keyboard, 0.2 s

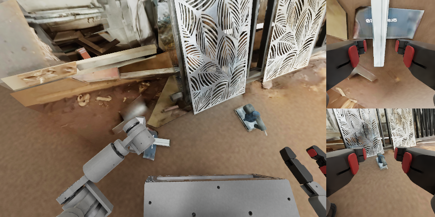R 632 623 30, -4 38 93, 100 0 4, 106. L -123 922 113, -4 100 0, -16 0 -99, 106. Camera 941, 2 94 35, 100 -2 0

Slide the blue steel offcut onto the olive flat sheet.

L> d8 s3 q1 x1
